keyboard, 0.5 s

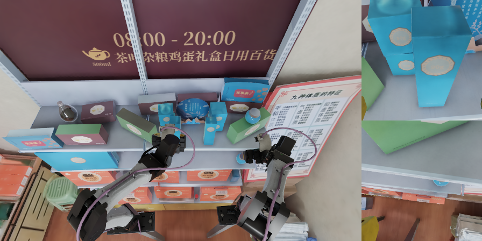R 348 860 395, -10 80 59, 99 0 16, 94. L -65 782 444, 7 48 88, 100 -2 -7, 94. Camera 1244, -2 83 56, 100 2 0

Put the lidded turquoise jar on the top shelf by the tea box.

R> d17 f58 s5 i3 q1 j1 L> a48 r4 s21 i1 q2
